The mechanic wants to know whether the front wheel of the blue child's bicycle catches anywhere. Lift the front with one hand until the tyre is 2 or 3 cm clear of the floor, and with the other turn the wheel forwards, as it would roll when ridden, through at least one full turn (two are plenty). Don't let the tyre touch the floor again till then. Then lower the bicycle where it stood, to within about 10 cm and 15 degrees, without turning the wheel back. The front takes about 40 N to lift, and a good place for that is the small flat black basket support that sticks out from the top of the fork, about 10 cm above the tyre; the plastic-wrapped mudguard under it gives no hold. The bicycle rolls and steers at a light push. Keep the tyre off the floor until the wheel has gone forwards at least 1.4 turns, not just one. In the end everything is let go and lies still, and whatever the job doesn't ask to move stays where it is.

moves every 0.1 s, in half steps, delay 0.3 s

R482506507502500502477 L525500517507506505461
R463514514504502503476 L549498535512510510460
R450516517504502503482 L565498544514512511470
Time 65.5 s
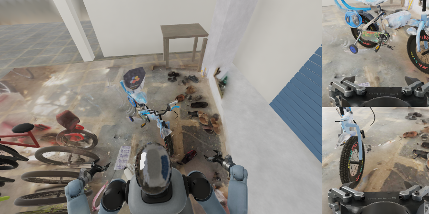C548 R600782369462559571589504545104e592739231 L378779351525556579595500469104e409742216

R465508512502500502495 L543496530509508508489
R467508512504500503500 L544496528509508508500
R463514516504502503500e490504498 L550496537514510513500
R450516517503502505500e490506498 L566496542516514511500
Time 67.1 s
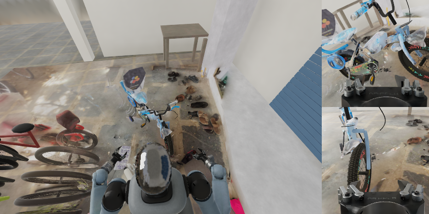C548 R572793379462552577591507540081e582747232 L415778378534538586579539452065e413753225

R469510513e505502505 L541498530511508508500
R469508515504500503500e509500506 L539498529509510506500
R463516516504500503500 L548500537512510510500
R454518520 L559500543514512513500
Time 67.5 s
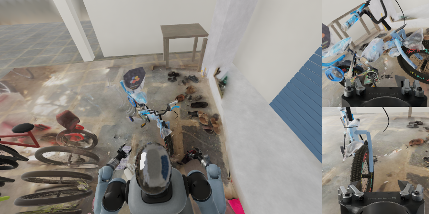C548 R565795383462549578592508539081e579750233 L425778385537533587572549451065e413757230

R471512515502502502500 L542500528509508508500
R471510515504502503500 L539500529509508506500
R464516518504502503500e502508511 L550500539514510511500
R455518522503502505500e505510515 L561502545514512511500
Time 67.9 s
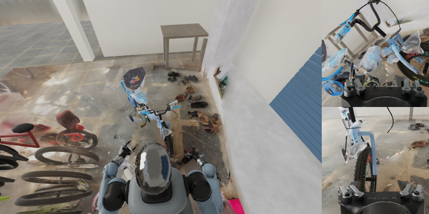C548 R558798386462547579592509539081e579752235 L434778392541529586564558450065e412760236

R471512513 L542502528509508506500
R471510515502500502500 L539500529509508508500
R466514522504502503500 L550502539512510510500
R455516524503502505500 L561498545516512511500
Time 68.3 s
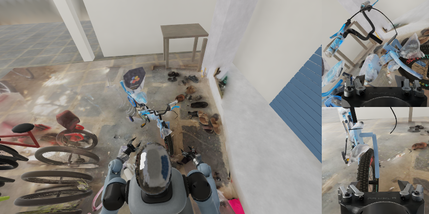C548 R551801389462545581592510538081e578754237 L444778399545524586557566451065e412764243

R471512515e512506514 L539502529509508508500
R472510517504502503500e517504517 L539502529509508508500
R466516522 L550502539512510510500
R455522524503502505500 L561502543514512511500
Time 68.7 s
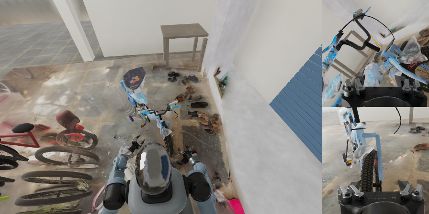C548 R545803393462543582592511537081e575758240 L453778406549521585548575454065e412768251

R472512517 L539502529509508508500
R474514518e508510522 L539504531509508508500
R471514527504502503500e513512531 L548504539512510510500
R458516529 L561504545514512511500
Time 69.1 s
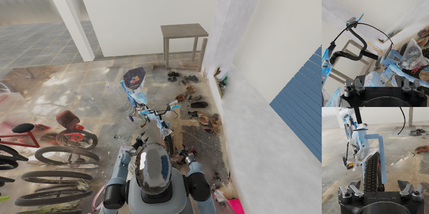C548 R538806397463540584593511536081e575760244 L463778413554518583539581457065e413771260

R472516517 L537504531509508508500
R476512522502502502500 L537504531509508508500
R472516530504502503500e500516533 L548506541512510510500
R464518530503502505500e505516538 L557506545512512510500e498502567
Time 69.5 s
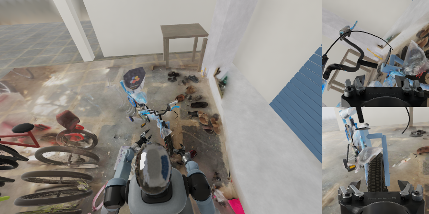C548 R532809401463538585593512535081e575763249 L472779420558515580530587462065e415773270

R478514520 L537506531509508508500e491496549
R482512519 L528508525507508507500
R488510522502502500500 L526510525507508507500
R486508522504502503500e508508526 L524508527507506505500
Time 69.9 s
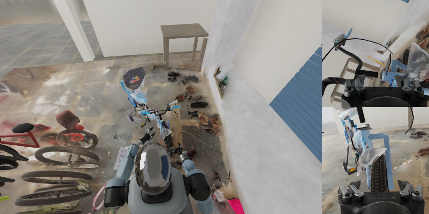C548 R527812406464536586593513534081e575766254 L481779428562512577522592468065e416774280

R489508516e518504526 L521506520505504505500
R494508513 L518506515503504505500
R494504511 L516502513e490494523
R494502509 L512502512504502503500e486492520
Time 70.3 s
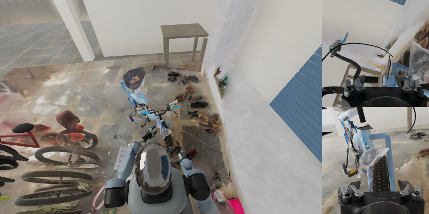C548 R524814410464534587593514533081e574768258 L486781432565512575516595471065e415773287

R494502509 L509506508
R494504509e514500515 L507506507
R495504507502500502500e518498515 L507504507502502502500
R497502508 L508500510
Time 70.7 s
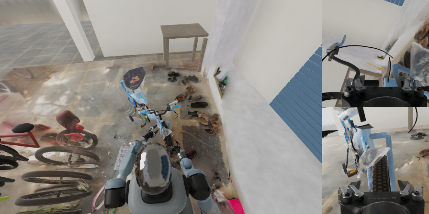C548 R523815412464534587593514533081e575768261 L489781435566511574513595473065e415772291

R497504506 L507500507502502500500
R499500504 L506500503e490494510
Le489494506
hold
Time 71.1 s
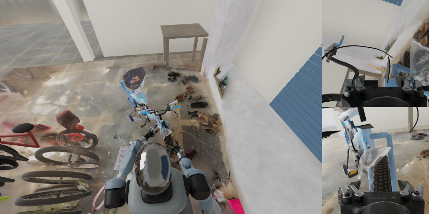C548 R522815413464533587593515533081e577768263 L490781436567511573512596474065e415772292

hold
hold
L517514517500500500491
L537526533502500500491
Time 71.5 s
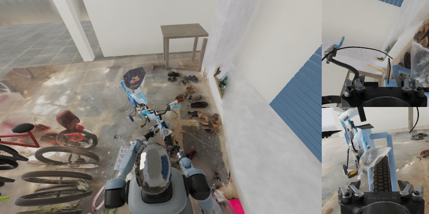C548 R522815413464533587593515533081e577768263 L491781436567511573512596475065e414772294

L552530540500500500494
L548528539
L530514528e505490538
L524510525e496488536
L522510524
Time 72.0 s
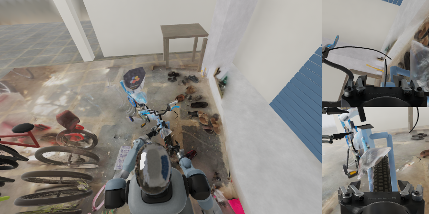C548 R522815414464533587593515533081e577768263 L497786443567511573512596475057e419772300

L524508523
L523504518
L516504513e496490524
L514502511502500500479e490488523
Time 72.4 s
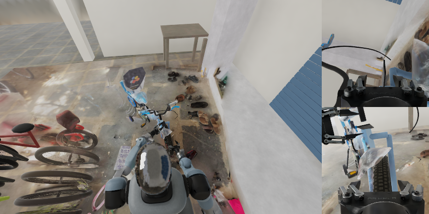C548 R522815414464533587593515533081e577768263 L502788448567511573512596475057e420770307

L511504508502500502479
L509504508500500502485
L507500505
L508500503500502500463e492494511
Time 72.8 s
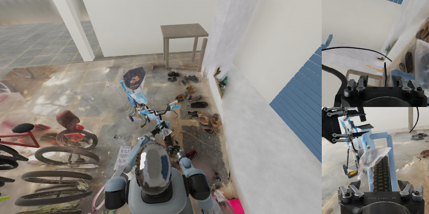C548 R522815414464533587593515533081e577768263 L505788451567510574512596476046e421768311

L504502499500502500463e490494508
L500502500500500500475
L498496502500498500494
L498496502500498500495
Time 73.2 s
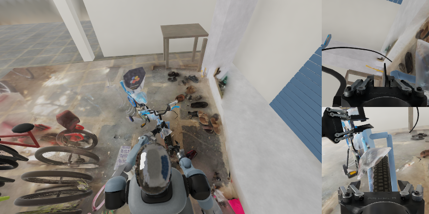C548 R522815414464533587593515533081e577768263 L506789451567511573511596475016e421768313

L498496502500500498495
L498496502500500498495
L499490504
L499482504504500499495
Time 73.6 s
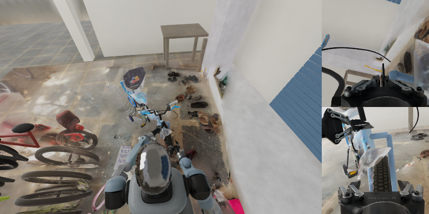C548 R522815414464533587593515533081e577768263 L506789451567511573511596475005e420767313

L499482504
L499484504
L499484504
L499484504
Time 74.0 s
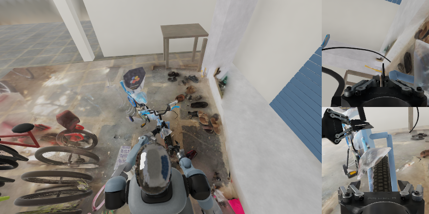C548 R522815414464533587593515533081e577768263 L506789451567511573511596475006e420767313

L499484504
L499484504
L499484504
L499484504
L501484504
L503482505
L503484505
L501484504
L501484504
L501484504
L503484505
L503484505
L501484504
L501484504
L501484504
L501482504
L501482504
L501482504
L501482504
L501482504
L501484504
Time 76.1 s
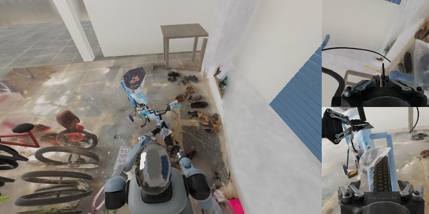C548 R522815414464533587593515533081e577768263 L506789451567511573511596475005e420767313

L501484504
L502484502
L502484502
L503474507505500495495
L504462509505500495495
L506454509507500493495
L508444512510500492495
L503430515508500491495e485486518
L498416520506500491495e478482522
L498408524505500493495
L502404523508502491495
L507406519508502489495
L507406518508502489495
